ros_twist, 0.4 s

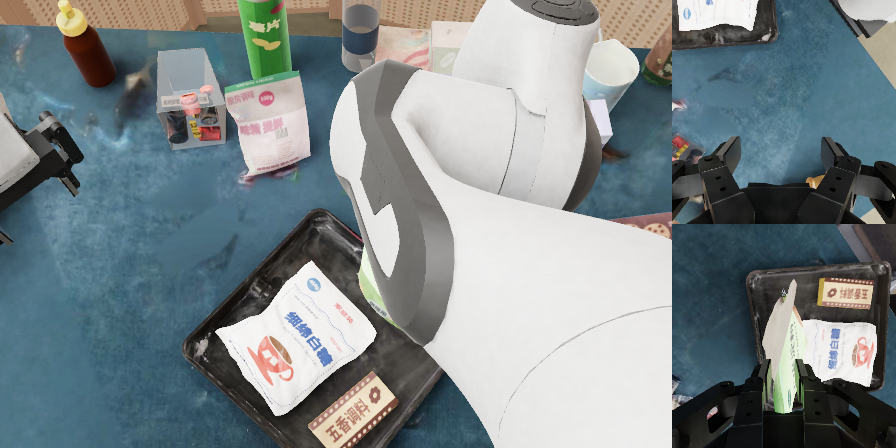R 320 -95 204, -15 15 -98, -72 67 21, 21. L 300 308 282, -1 1 -100, -74 68 1, 70. Camera 41 -11 853, 41 2 -91, 5 -100 0

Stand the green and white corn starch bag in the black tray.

right_twist: {linear: {x: 0.000, y: -0.001, z: -0.026}, angular: {x: 0.00, y: 0.00, z: 0.00}}
right_gripper: {position: 0.000}
left_twist: {linear: {x: 0.000, y: 0.000, z: 0.000}, angular: {x: 0.00, y: 0.00, z: 0.00}}
left_gripper: {position: 0.070}
